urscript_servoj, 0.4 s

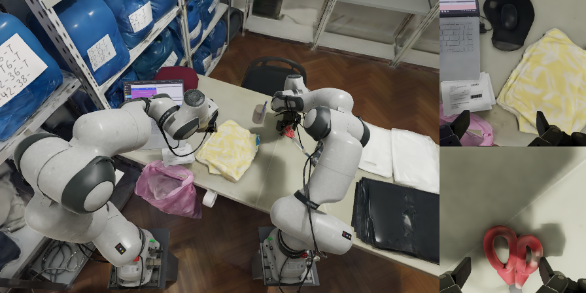R joints -26 53 22 -86 -29 116 -17, 610 -442 5, -30 -9 -95, 41 -91 -4, 89. L joints -45 -6 11 -140 16 146 -46, 452 46 239, 26 0 -97, -1 -100 0, 89. Camera -177 -19 1164, 52 -2 -86, -2 -100 1
servoj([-0.4588, 0.9164, 0.3878, -1.5087, -0.5038, 2.0260, -0.3032]) # right
rq_move(1) # right
servoj([-0.7779, -0.1008, 0.1931, -2.4396, 0.2806, 2.5432, -0.8038]) # left
rq_move(0) # left

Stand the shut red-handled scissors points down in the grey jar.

servoj([-0.4362, 0.9302, 0.3647, -1.4836, -0.5226, 2.0340, -0.2920]) # right
rq_move(0) # right
